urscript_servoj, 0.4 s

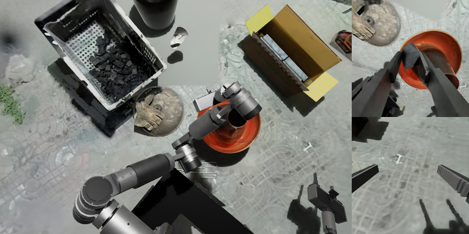R joints 112 -78 -87 -76 16 53 -8, 646 -388 195, 72 1 -69, 0 -100 -1, 92. L joints -134 -113 100 -88 20 133 -72, 555 294 396, 5 7 -100, 89 -46 1, 27. Torso joints 44. Base. Camera 338 303 1238, 9 7 -99, 63 -77 0
servoj([1.9537, -1.3601, -1.5110, -1.3179, 0.2853, 0.9196, -0.1374]) # right
rq_move(0) # right
servoj([-2.3369, -1.9766, 1.7384, -1.5381, 0.3439, 2.3230, -1.2507]) # left
rq_move(180) # left
set_torso([0.044])
set_base([0.000, 0.000, 0.0000])

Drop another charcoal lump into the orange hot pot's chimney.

servoj([-2.4119, -2.1263, 1.7995, -1.2483, 0.3292, 2.1766, -1.3688]) # left
rq_move(255) # left
set_base([0.000, 0.000, -0.0004])
